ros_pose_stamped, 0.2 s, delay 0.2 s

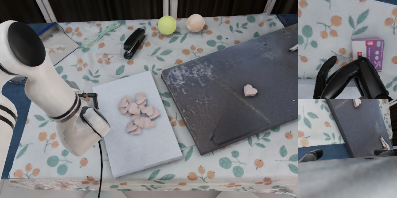R 323 -417 141, 51 44 -74, 85 -9 53, 97, tips -17 71 142, -22 155 140, -27 82 85, -45 82 84, -55 84 62. L 382 332 54, -16 6 -99, 95 27 -13, 48, tips 31 89 122, 48 128 134, 39 81 78, 58 80 75, 65 81 53. Camera 21 16 740, 50 8 -86, 4 -100 -7
right_pose: {position: {x: 0.3233, y: -0.4171, z: 0.1405}, orientation: {x: 0.644, y: 0.674, z: 0.359, w: 0.033}}
right_gripper: {position: 0.0970}
right_thumb: {thumb_x: -0.0175, thumb_y: 0.0709, thumb_z: 0.1419}
right_index: {index_x: -0.0218, index_y: 0.1546, index_z: 0.1397}
right_middle: {middle_x: -0.0266, middle_y: 0.0816, middle_z: 0.0851}
right_ring: {ring_x: -0.0452, ring_y: 0.0822, ring_z: 0.0841}
right_little: {little_x: -0.0550, little_y: 0.0836, little_z: 0.0615}
left_pose: {position: {x: 0.3820, y: 0.3322, z: 0.0540}, orientation: {x: -0.604, y: -0.793, z: 0.023, w: 0.081}}
left_gripper: {position: 0.0477}
left_thumb: {thumb_x: 0.0306, thumb_y: 0.0885, thumb_z: 0.1224}
left_index: {index_x: 0.0482, index_y: 0.1284, index_z: 0.1345}
left_middle: {middle_x: 0.0389, middle_y: 0.0812, middle_z: 0.0779}
left_ring: {ring_x: 0.0583, ring_y: 0.0799, ring_z: 0.0753}
left_little: {little_x: 0.0647, little_y: 0.0809, little_z: 0.0525}

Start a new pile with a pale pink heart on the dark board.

right_pose: {position: {x: 0.3246, y: -0.3749, z: 0.1360}, orientation: {x: 0.566, y: 0.768, z: 0.299, w: 0.015}}
right_gripper: {position: 0.0918}
left_pose: {position: {x: 0.3761, y: 0.3765, z: 0.0805}, orientation: {x: -0.667, y: -0.740, z: 0.015, w: 0.083}}
left_gripper: {position: 0.0555}
left_thumb: {thumb_x: 0.0305, thumb_y: 0.0887, thumb_z: 0.1222}
left_index: {index_x: 0.0482, index_y: 0.1281, index_z: 0.1344}
